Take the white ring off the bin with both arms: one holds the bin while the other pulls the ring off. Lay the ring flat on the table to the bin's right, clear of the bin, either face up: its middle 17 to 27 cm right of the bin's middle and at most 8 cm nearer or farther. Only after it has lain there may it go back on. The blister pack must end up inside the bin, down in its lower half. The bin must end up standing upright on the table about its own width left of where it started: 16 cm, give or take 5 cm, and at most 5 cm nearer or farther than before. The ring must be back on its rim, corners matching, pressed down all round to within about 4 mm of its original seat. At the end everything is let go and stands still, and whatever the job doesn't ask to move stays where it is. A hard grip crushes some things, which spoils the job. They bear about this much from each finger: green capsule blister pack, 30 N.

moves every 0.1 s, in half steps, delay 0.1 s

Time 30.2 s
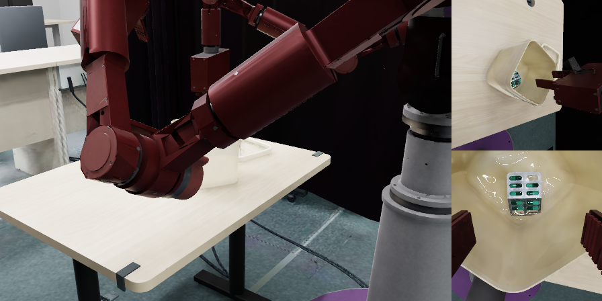C521 R492577532495600503536499593064e577544532 L452536484507569572544433560092e471551374

R541452562513522518495
R541456562513520518495e537532540
R540456560514520519495e537528540
R540456565514522519495
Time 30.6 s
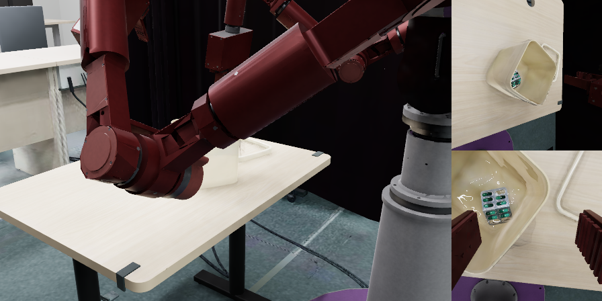C521 R501567546483597514551496586057e583550538 L452536484507569572544433560092e471551374

R523476535508512511495
R506496508501502502495
hold
hold
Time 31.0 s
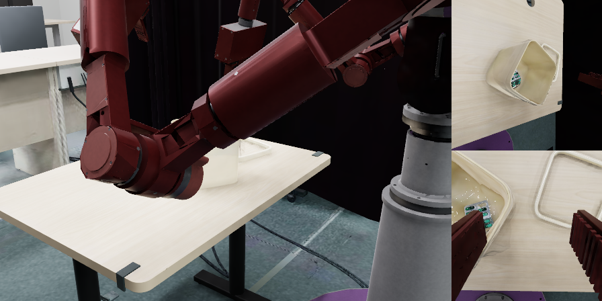C521 R504565551480596519556495582051e587553541 L452536484507569572544433560092e471551374

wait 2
R500508507501502502500e508508501
R500532530505508506500e526524505
R501564559510518513500e553546511
R512590583513524518500e580562513
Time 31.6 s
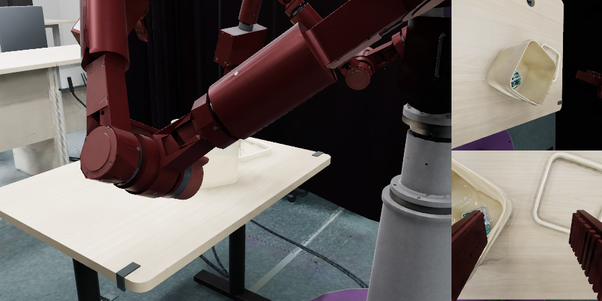C521 R504571557476594524562496579051e594558542 L452536484507569572544433560092e471551374

R529606596517526520500e604572513
R543612602520526520500e623572511
R555612598521520522500e638568508
R568604584523516521500e647558503
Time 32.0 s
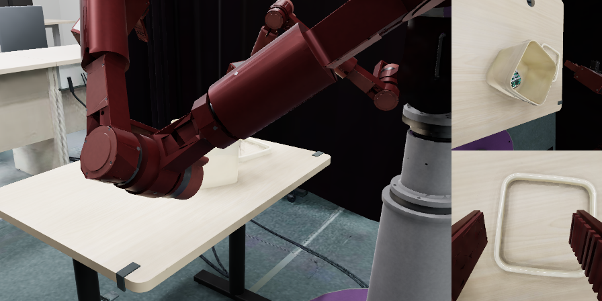C521 R511593578466584542576498565051e617571544 L452536484507569572544433560092e471551374

R569586566523510521500e643544498
R569574543519504519500e635532494
R561556529516502515500e615518497
R548542514512498509500e586508496
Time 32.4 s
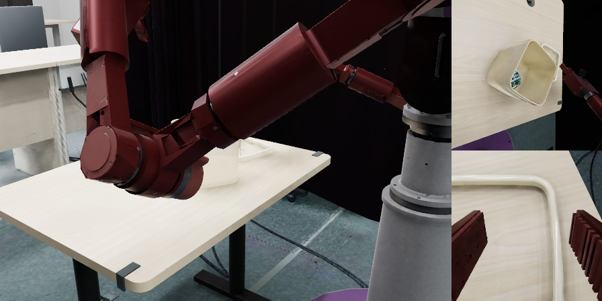C521 R524609589457571556579500561051e642579544 L452536484507569572544433560092e471551374

R528524504505498504500e552504496
R512510503e522500499
R503502500
hold
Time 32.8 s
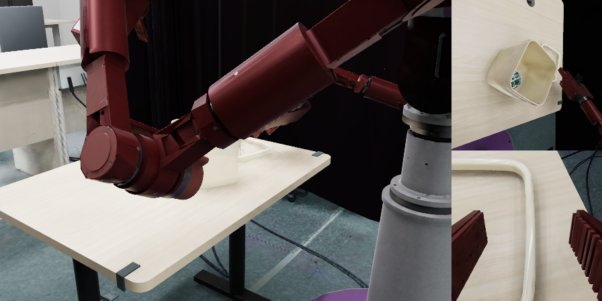C521 R528612590455569557579500562051e651580544 L452536484507569572544433560092e471551374

hold
hold
R501512502490500493485
R501522504479500485485
R498524504479500485489
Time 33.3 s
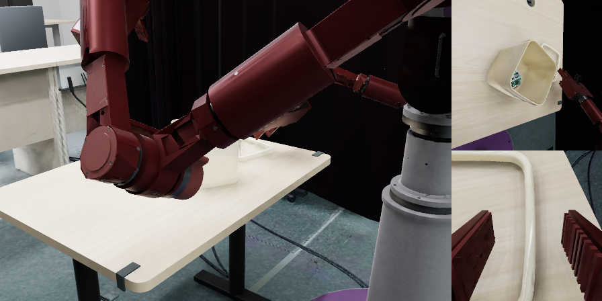C521 R529614590459575552579500562038e649579545 L452536484507569572544433560092e471551374

R500526503483500488492
R501520502488500491500
R498520501
R498524501
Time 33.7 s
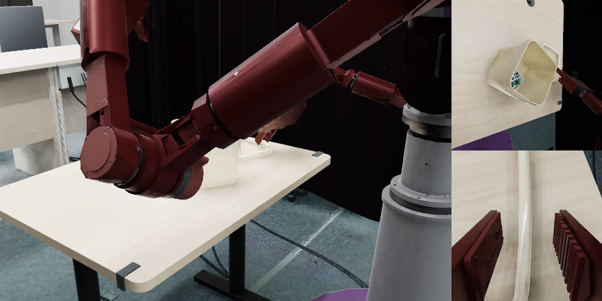C521 R529619591465582545579500562030e644579546 L452536484507569572544433560092e471551374

R502520499
R502508499500500500470
R500502500500500500470
R500500500500500500492
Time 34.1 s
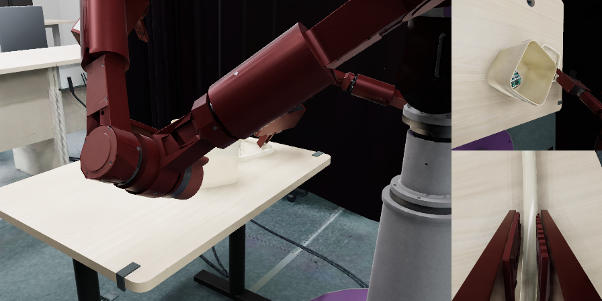C521 R529621591465582545579500562008e644579546 L452536484507569572544433560092e471551374

R500500500500500500492
R500500500500500500492
R500472500499502498492
R500444500500504497492
R498420501500506497492
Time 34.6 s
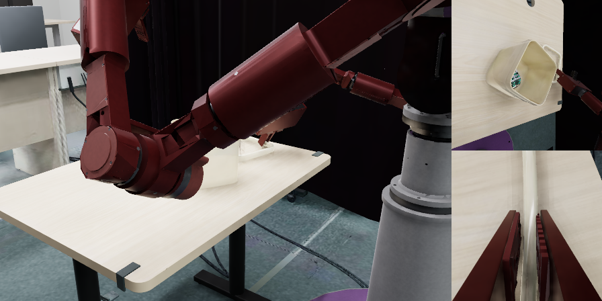C521 R529614590467583546580499560008e640578547 L452536484507569572544433560092e471551374

R498406501499506498492
R498400501499506498492
R498400501500506497492
R498398497500506497492
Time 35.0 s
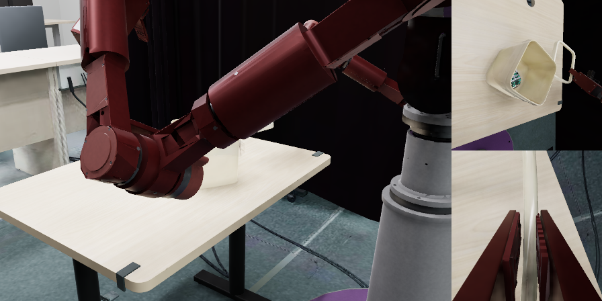C521 R529596590471584546582497557008e631575550 L452536484507569572544433560092e471551374

R496398495498508497492
R483414470498508497492
R473428443500506497493
R465434429500506497493
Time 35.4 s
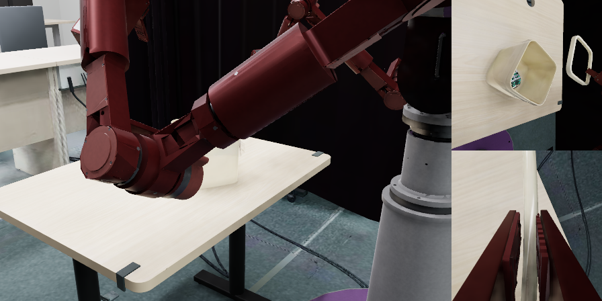C521 R526577584476585547585496552008e616569551 L452536484507569572544433560092e471551374

R464442422499506498493
R477468455
R492492489
hold
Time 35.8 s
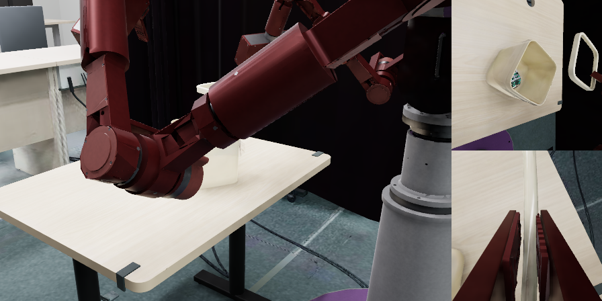C521 R521569574477585548586496550008e604565547 L452536484507569572544433560092e471551374

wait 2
R489504481499502498493e487494492
R460514433494506495493e458482477
R433522380490510493493e428468456
R426520350494512492493e416456440
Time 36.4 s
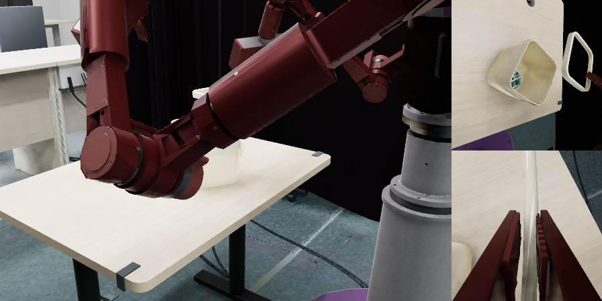C521 R514573562483588545589495545008e597561542 L452536484507569572544433560092e471551374

R436512350501512492493e418452436
R455506376505512494493e433454443
R476500423505508496493e459470461
R491498472e485488484
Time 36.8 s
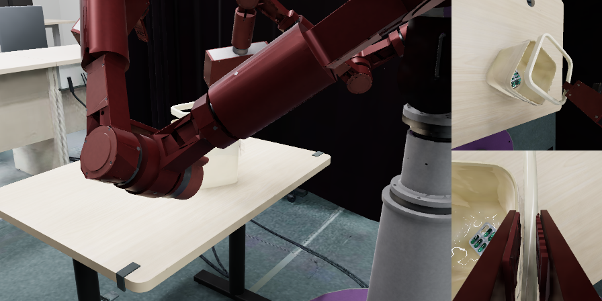C521 R504574536490587548592490537008e584554532 L452536484507569572544433560092e471551374

R498500494
hold
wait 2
R498510501503498500493
R496522501
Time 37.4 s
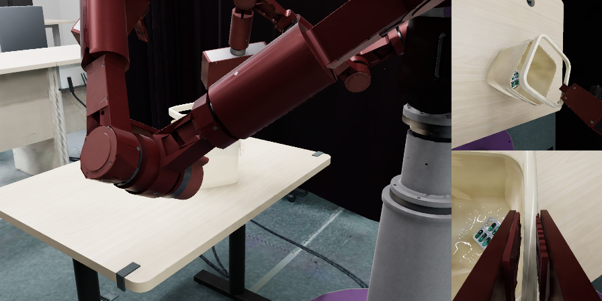C521 R503575535490587549592490537008e583553531 L452536484507569572544433560092e471551374

R497516502
R497514502503500500493
R497520502
R498518501502498499493
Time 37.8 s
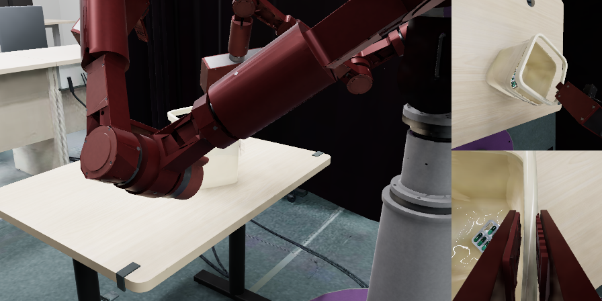C521 R503579536490586550592489537008e584555531 L452536484507569572544433560092e471551374

R506512498
R511510494
R508508497
R508506497501500502493
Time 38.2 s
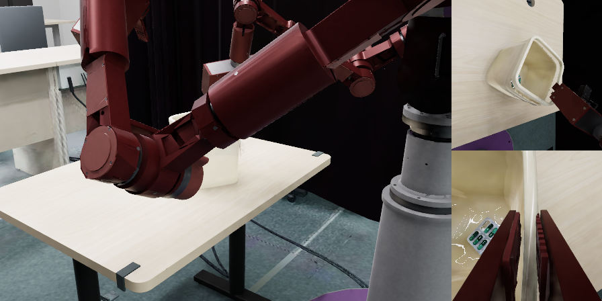C521 R504581535489586550592489538008e586556530 L452536484507569572544433560092e471551374

R509508496
R509508496501500502493
R506506498
R504506499501498504493
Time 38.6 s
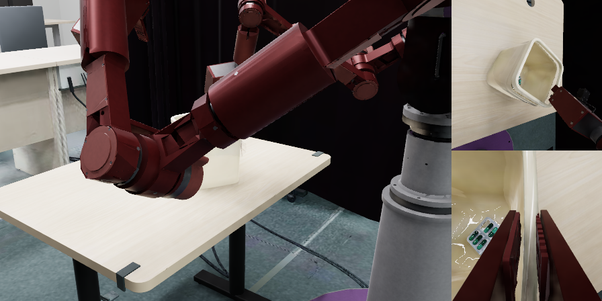C521 R506582535487585551592491537008e588558530 L452536484507569572544433560092e471551374

R502508499502498506493
R502510499502500503493
R502508499502500503493
R503506500501500504493
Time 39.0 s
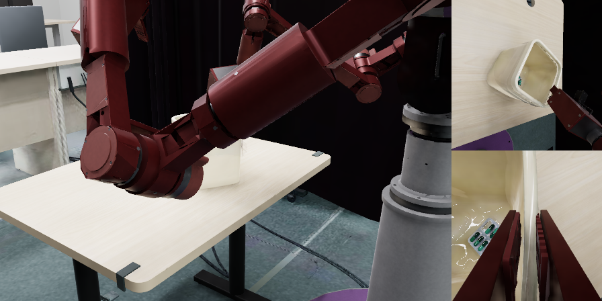C521 R506584534484584552593494537008e590560531 L452536484507569572544433560092e471551374

R503504500
R502506499502500503493
R500506500
R500506500501498502493e504500515
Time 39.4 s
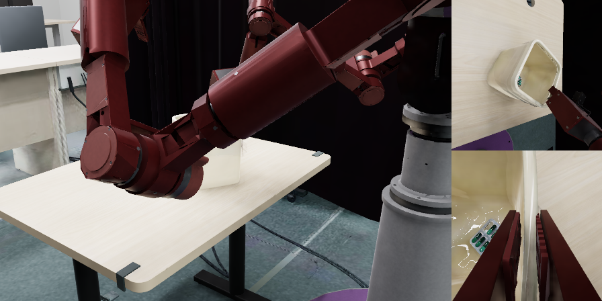C521 R506585534483583553593496537008e592561531 L452536484507569572544433560092e471551374

R500504500502498503493e505500516
R501504502
R502506499501500502493
R500504500502500503493
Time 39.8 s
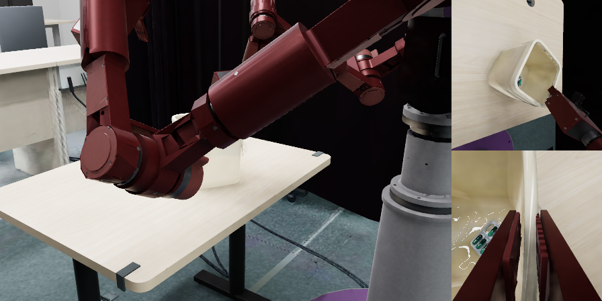C521 R506585534480582554593497537008e593562533 L452536484507569572544433560092e471551374

R500506500
R502508499500500503493
R500506500501500504493
R500506500
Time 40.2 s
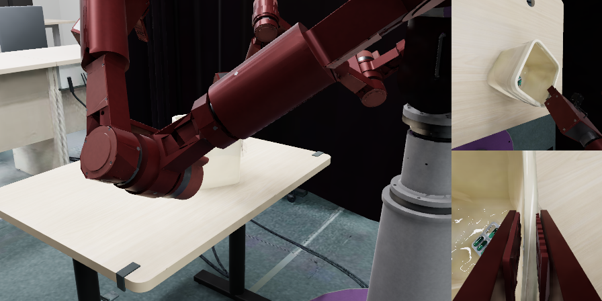C521 R506586534478580555593500537008e594563533 L452536484507569572544433560092e471551374

R503506500e502498513
R503504500e500498513
hold
hold
